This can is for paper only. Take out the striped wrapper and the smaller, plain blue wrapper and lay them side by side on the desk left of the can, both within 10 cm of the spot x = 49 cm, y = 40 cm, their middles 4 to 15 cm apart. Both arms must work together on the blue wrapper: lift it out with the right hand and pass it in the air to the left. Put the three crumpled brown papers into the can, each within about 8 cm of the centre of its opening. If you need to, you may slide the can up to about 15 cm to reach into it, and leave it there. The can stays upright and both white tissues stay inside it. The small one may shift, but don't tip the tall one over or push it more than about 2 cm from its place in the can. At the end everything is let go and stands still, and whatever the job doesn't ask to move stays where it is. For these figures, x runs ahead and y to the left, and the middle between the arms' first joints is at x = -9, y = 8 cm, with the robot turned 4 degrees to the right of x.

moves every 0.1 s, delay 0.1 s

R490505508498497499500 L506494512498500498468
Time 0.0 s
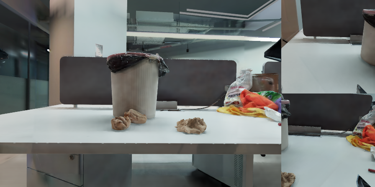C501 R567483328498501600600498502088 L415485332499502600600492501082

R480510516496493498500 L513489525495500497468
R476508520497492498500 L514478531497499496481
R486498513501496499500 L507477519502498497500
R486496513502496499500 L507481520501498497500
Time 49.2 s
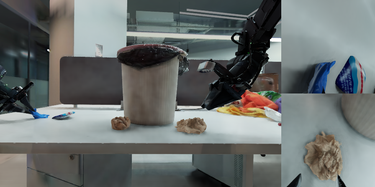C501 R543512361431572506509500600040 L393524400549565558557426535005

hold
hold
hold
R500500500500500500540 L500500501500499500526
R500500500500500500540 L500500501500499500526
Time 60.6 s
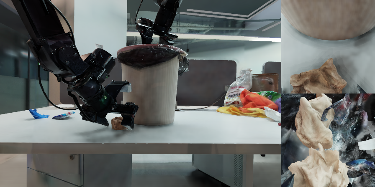C501 R503470391467578553584499554053 L482528366534566567589500455088

R495497504502499503490 L502505503
R495498504501499503490 L502506502
R495496504501499503490 L501507501
R495498503 L501508501
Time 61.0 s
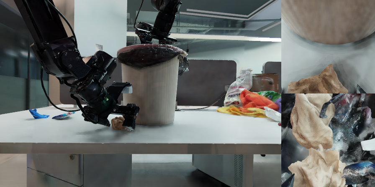C501 R502473392468579552584499554053 L483528368534564568589500455088

R496497502 L500509499
R496495502 L499509498
R496494500 L498509497
R496493499 L498509496497501501500
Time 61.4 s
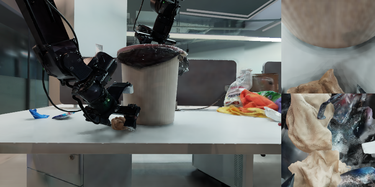C501 R502474393468579553584499554053 L483528368535564569590500455088

R497493499 L498509496497501501500
R497493499 L498509496497501501500
R496493498 L499509495497501501500
R497493499 L499509495497501501500
R497494499 L498508495497501502500
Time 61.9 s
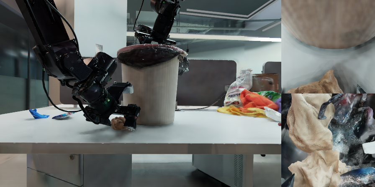C501 R502473393467578552584500554053 L483528369535563569589500455088

R498494499 L498508495497501502500
R499495501 L498508495497501502500
R500497501 L498508495497501501500
L498508495497500501500
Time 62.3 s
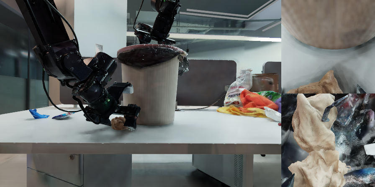C501 R501472392465578552584501555053 L483528369535563569589500455088

L498508495497501501500
L498508495497500502500
L498508495
R500500501500500499516 L497506495497500502460
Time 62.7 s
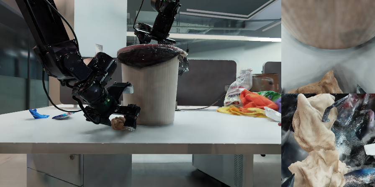C501 R501472392465578552584501555053 L483528369535563569589500455088

R500500501500500499516 L497503495498500502460
R501501500500500499513 L498504495497500502460
R501506499 L497505495498500501460
R501498498 L498504496498500501460
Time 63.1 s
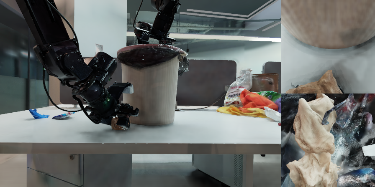C501 R501472392465578552584500555068 L483528369535564568589500455039

R501486498502500501500 L498504496498500501462
R503483496502500501500 L495491491498500501462
R504483495502500501500 L492477486498500501462
R503483495503500502500 L493471488
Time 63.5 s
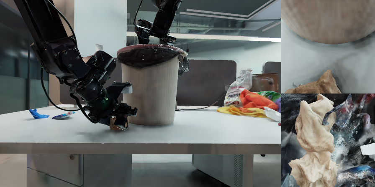C501 R502467391465576554584500555068 L480525364534568565589500454039

R504481496503500502500 L497463493503499498490
R504481497504500502500 L496460493504498498490
R504482495503500502500 L495457493504498498490
R502486497 L496468497504498499490
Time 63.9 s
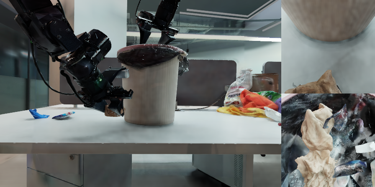C501 R502461390463573557584499555068 L479513360535566566589499454039

R506488496 L497469498504498499490
R511490493500501500500 L497462497504497499490
R514491492 L497451498505497498490
R509491494499501500500 L498464500505497498490
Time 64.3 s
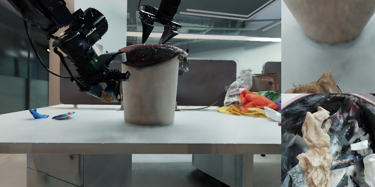C501 R505458388464573558584500554068 L477503358534566568590500455039

R510493493500501500500 L498467500504497498490
R512496492 L498462500504497498490
R514494492501501500500 L499450501505497497490
R510491496 L499463502505497498490
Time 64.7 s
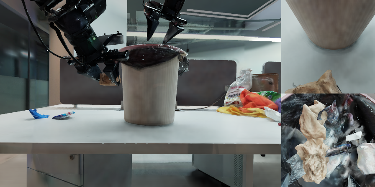C501 R510457385465574557585500552068 L477492357533564569590500457039

R510491496503501502500 L500466503504497499490
R512494494503501502500 L500461504504497499490
R513492493504501503500 L501451505505497497490
R509491497504501502500 L500464504505498498490
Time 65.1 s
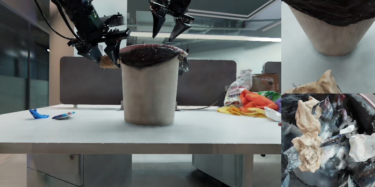C501 R515454382465572561587500550068 L477479357532562571591500459039

R508492497504501502500 L502466507504498498490
R511495494504501502500 L504462510504497499490
R514494492504501502500 L507453513505497498490
R510492497504500502500 L504468509504497498490
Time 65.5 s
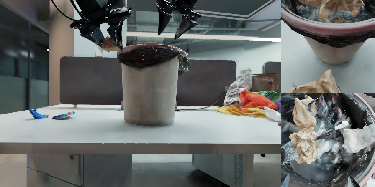C501 R519454380465569563588500548068 L479468360531561573592500460039

R509494497504500502500 L506473514503497499490
R511497494504501502500 L510471521503497499490
R513494492504501502500 L513464525505497498490
R509492497504500502500 L508474517505497498490
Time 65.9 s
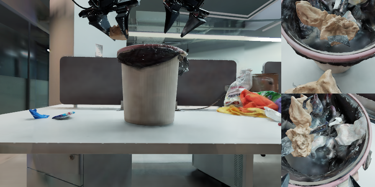C501 R523452377465566566588500547068 L483459366531560574592500461039

R509494497504500502500 L509481521504497498490
R511497494504501502500 L514483528504497498490
R514495493504501502500 L518481534505497498490
R509493496504500502500 L511484523504497498490
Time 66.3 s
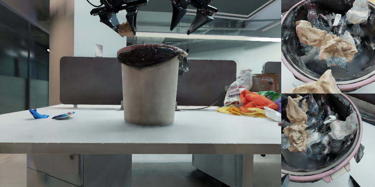C501 R528451375465563569589500545068 L489456375530559575593501463039

R509495497504500502500 L511489524504497498490
R511496495504501502500 L514492530505497498490
R514494494504501502500 L518495536505497498490
R509494496504500501500 L512493525505497498490
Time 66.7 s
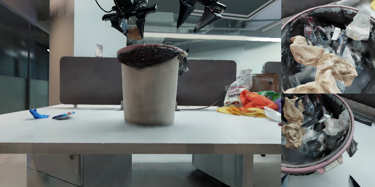C501 R533450372465560572590500544068 L495457385529558576594501465039

R509495496504500501500 L511495523505497498490
R511497495504501502500 L514496528505497498490
R514495494504501502500 L517501533505497498490
R509495497503500502500 L510500523504497498490
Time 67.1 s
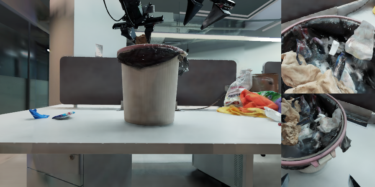C501 R538449370466556575591500542068 L501461395527557577594501466039

R509495497503500502500 L509502522505497498490
R511496495504500502500 L511502525507497497490
R512495495504501501500 L512506527508497497490
R509495497504500501500 L509503522507497497490
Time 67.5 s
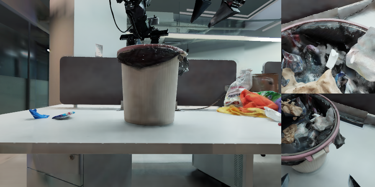C501 R542448368466554577591500540068 L505468402526556579595501468039

R508496497503500501500 L505497516506497497490
R507497497503500501500 L502495512505498497490
R506496497503500501500 L501497510505498497490
R505497498 L501497509504498497490
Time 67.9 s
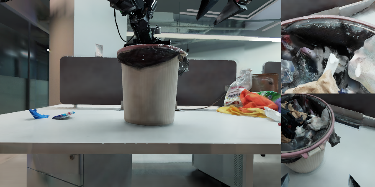C501 R545447366466551579592500539068 L507472405526555580595501469039

R504498499502500501500 L501496507504499498490
R503498499 L500495507504499498490
R503497499 L500497507503499498490
R503497499502500501500 L500498506503498499490
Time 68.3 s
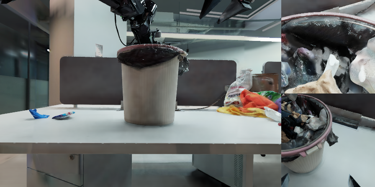C501 R546447366466550580592501539068 L507474406526554580595500468039

R504498499 L500500506
R502498500 L498499506
L498498504
L498498503
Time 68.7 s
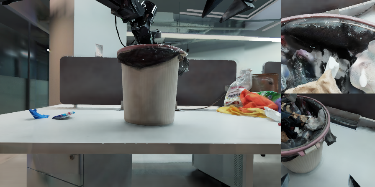C501 R547446365466549580592501538068 L508474407527553581595500469039

L498498503
L498498503
L497498503
L498498503
L498498502
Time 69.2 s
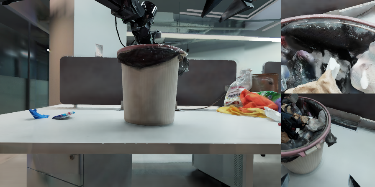C501 R547446365466549580592501539068 L508474408526552581595500469039

L498498501
hold
hold
L499499500500500500516
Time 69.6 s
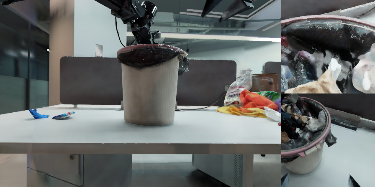C501 R547446365466549580592501539068 L507474408525552582595500470039

L500499500500500500516
L500499500499501499513
hold
L502498500
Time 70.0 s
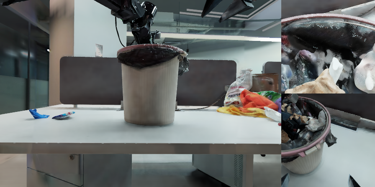C501 R547446365466549580592501539068 L507475408525553581595501470053

L502498500
L501498500
L501498500
L501498500
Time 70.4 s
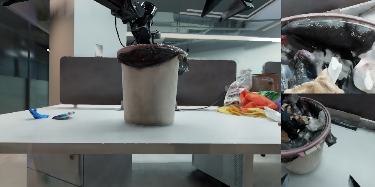C501 R547446365466549580592501539068 L507475408526553581595500469053

L499484494
L496470488502500500500
L488459481502501500500
L481451475502503499500
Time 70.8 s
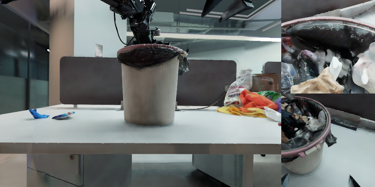C501 R547446365466549580592501539068 L504465403527552581595500469053

L474462475501505499500
L471477477501506500500
L472486481501506500500
L472486482502505499500
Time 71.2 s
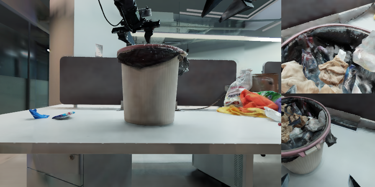C501 R547446365466549580592501539068 L494458396530553579593500464053

L472484481502506499500
L474484481503506499500
L473487480502506499500
L472489480502506499500
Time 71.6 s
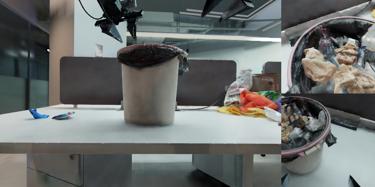C501 R547446365466549580592501539068 L482454389535552578591499460053

L472489480502506499500
L473489480503506499500
L473490480502507499500
L475491481502507499500
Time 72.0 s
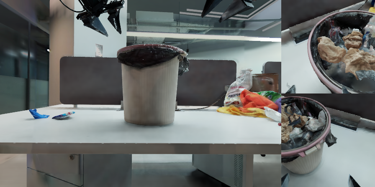C501 R547446365466549580592501539068 L468450381541550576588499453053

L486494487501505500500
L489496489501504500500
L489498488500504500500
L487496489500504500500
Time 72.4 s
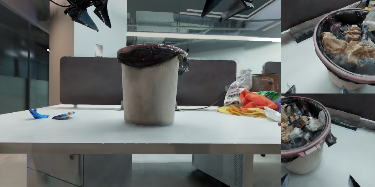C501 R547446365466549580592501539068 L462448377544549575587498450053

L490496491501503500500
L494499491500503500500
L496499492500503500500
L496498494
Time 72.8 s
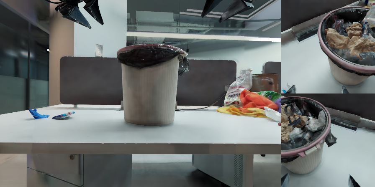C501 R547446365466549580592501539068 L459447375545549575586499449053

L496498494
L495499494500503500500
L496499494
L500499495
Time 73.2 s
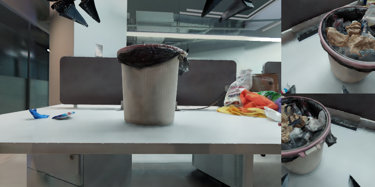C501 R547446365466549580592501539068 L457447374547549574585498448053

L501500497
L502500497
L502500497
L502500498
L502500498
L502500498
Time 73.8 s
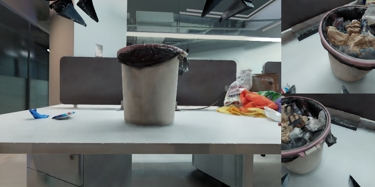C501 R547446365466549580592501539068 L456447373547549574585498447053

hold
hold
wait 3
R487503508499499500492
R475505515498499500492
